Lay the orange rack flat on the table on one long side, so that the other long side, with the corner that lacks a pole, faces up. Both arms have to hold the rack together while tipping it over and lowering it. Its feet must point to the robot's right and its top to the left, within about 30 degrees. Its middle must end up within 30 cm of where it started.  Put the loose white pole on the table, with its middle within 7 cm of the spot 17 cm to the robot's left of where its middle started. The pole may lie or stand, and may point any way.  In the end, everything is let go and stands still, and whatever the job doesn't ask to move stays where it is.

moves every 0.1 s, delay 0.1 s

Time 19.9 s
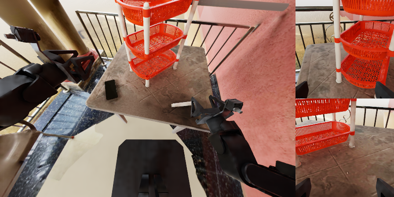C560 R557579301490513599599500510074e627577227 L446547326541511591591500459074e367529237

hold
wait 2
R502503514 L506500502500501500500
R503506529 L512500504500502500500
R506501529503501499500 L512498505501502499500
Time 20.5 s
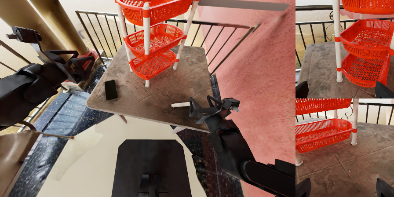C560 R556581303488516598599501512074e627576229 L447548326541512590591501459074e368531237

R506500530504500499500 L513495506502503499500
R504506532 L513497507501503500500
R509504540504501499500 L516496508501504499500
R506502525503501500500 L511497506501503499500
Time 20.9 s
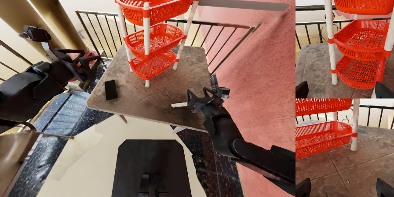C560 R557583315486513598599500514074e627576235 L452548327545512589589501455074e369537241

R506503525502501500500 L510496507501502500500
R502504531503499501500 L514498507500504500500
R507503541504501500500e492506512 L519495508501505499500
R506504526e494506506 L510497507
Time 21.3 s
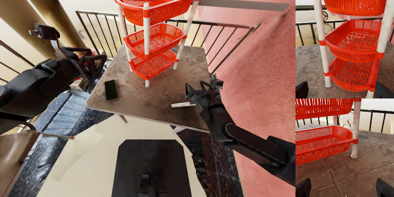C560 R557584324484509598599500516074e627575239 L456548329548512587587500451074e371541244

R506504525502501501500 L511496507501504499500
R502504531503498502500 L514498507501506500500
R507504541504500501500 L517497510501505500500e509516514
R506503527 L511498508e507513510
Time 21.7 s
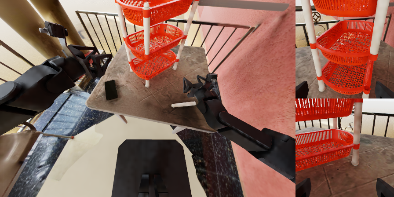C560 R558586338481505598598500519074e625577244 L462549331554513583584501446074e373545248

R506505525502501500500 L512495508501504498500
R502504530504498501500 L513494510501506500500
R505505541504499501500 L515494513501506500500
R507503528 L512497509500504499500
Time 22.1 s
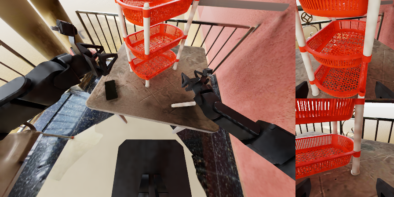C560 R558588349477501597597500523074e622577249 L467548333560512579580502440074e375549252

R506504526502501501500e490505510 L513499509499504499500
R501504531504498502500e487506514 L517499510499507500500
R504505541504499502500 L521497512500508499500
R507503528 L512497510500504499500
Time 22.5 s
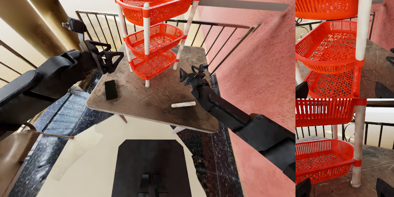C560 R557590360473495596596500527074e618579255 L473549336566513574575501433074e378551257

R507504527501502500500 L513499510499504500500
R500503529502499501500 L517499511499506500500
R499502533502499502500 L519497513500506499500
R501503526502500501500 L514498511500504500500
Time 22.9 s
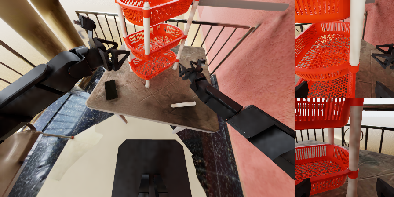C560 R559590371472492596596499528074e615578263 L479549339571514569570501428074e381553262

R501507520 L512499510500503500500
R498506516 L512497508
R495502514 L511497508
R495502511 L509496506
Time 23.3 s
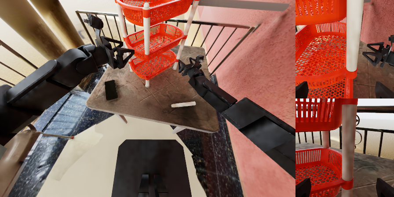C560 R560591379473490596596498527074e611578269 L483550342573514567567500426074e384555266

R495503509500499501500 L508496506501502500500
R495503507 L507496505
R496503507 L507497506e507504507
R495502507 L508496505e507504507
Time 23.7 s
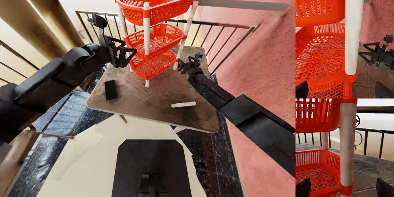C560 R559591383472490596596498528074e610577271 L485551344574514566566500425074e386556269

R494502507 L507495505
R495501504 L502495504
R495501501 L501495503
R496501500 L502494502
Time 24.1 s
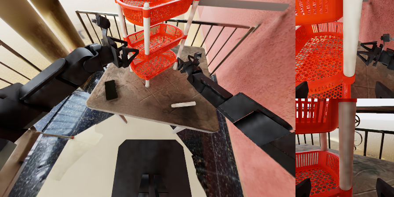C560 R559591385472490596596498528074e608577273 L486551344574514565566499425074e387558270

R496501500 L502494502
R496501499 L502494502
R496501499 L502494502
R495501499 L501494502
R496501499 L501494502
R495501499 L501494502
R496501499 L501496502
R495501499
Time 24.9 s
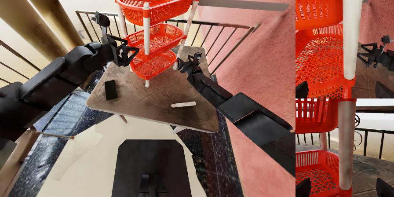C560 R559591385472490596596498528074e608577273 L487550345574514565566500425074e388557270

R495501499
R495501499
R495501499
R494500511 L511500506
R494499523 L522501513
R496497530 L528503516
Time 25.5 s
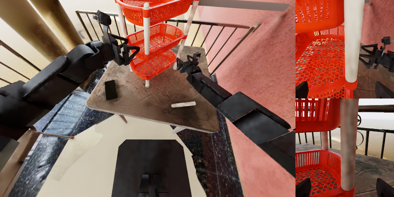C560 R558591387471490595596499529074e607576275 L489549347574513566566501425074e390558273

R499498526 L523505515
R500503520 L515506514
R500504514 L511504510
R499502512 L510504507
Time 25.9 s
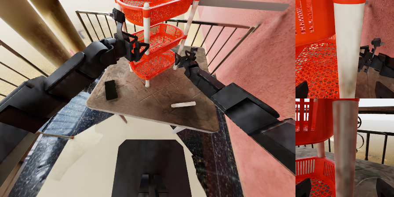C560 R556590396472489595596499528074e602574283 L497550352575513565566501425074e397561280

R498500510 L508504507
R497499509 L507504507
R497500508 L506503506
R497500507 L506503504
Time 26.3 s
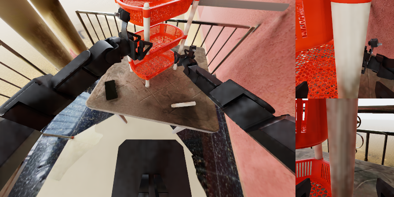C560 R556590400472490595596499528074e599573286 L500551355575513565566500425074e401562283

R498500507 L507503504
R498499507 L507503504
R498500506 L505502503
R499500503500499500460 L502502502499500501460
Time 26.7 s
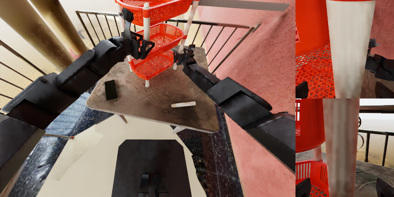C560 R555590403472490595596499528074e597572288 L503551356575513565566500425074e403562285

R499500501500499500460 L500502501499500501460
R501501501500500500460 L501501500500500500460
R501499501500500500460 L501502499500500500460
R501500501499501500476 L500503499499500500476
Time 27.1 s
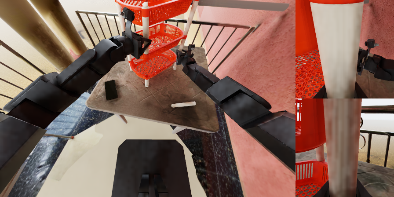C560 R554590403470489595596499530024e597571289 L503551357575514565566500425024e403562285

R501499501500501500477 L500503499499500500476
R501498500500501500477 L499503500499500500477
R501499500500501500477 L500503500
L499503500
L500503499
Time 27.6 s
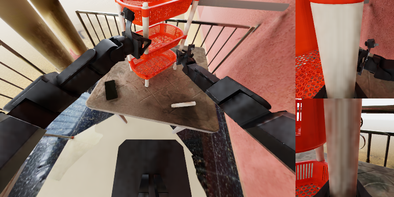C560 R554590403471489595596500529024e597571289 L503551357575514565566501425024e403562285

L499503500
L500503499
L500503499
L500503499
L500503499
L499503499
L500503499
L500502499
L499502499
L500502499
L500502499
R500486500 L499490499
R500474500 L499477500
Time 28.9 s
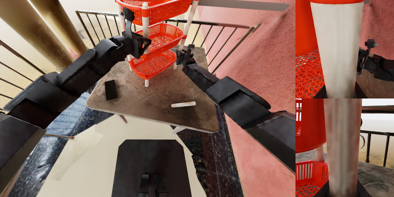C560 R554590403472490595596500528024e597571289 L503551357575514565566500425024e403562286

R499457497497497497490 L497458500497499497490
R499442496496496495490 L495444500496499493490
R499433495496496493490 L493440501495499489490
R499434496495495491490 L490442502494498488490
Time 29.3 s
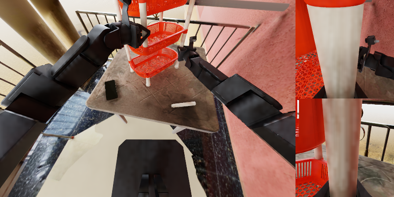C560 R554582402471505595596497529024e602567288 L501542359574519565567488427024e404558289

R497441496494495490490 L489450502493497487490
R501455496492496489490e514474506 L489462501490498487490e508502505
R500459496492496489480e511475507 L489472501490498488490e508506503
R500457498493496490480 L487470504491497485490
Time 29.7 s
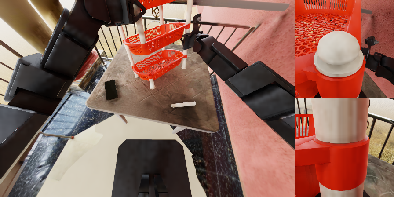C560 R553568400468524592593490535021e609559290 L497529361573519565568470433024e406556292

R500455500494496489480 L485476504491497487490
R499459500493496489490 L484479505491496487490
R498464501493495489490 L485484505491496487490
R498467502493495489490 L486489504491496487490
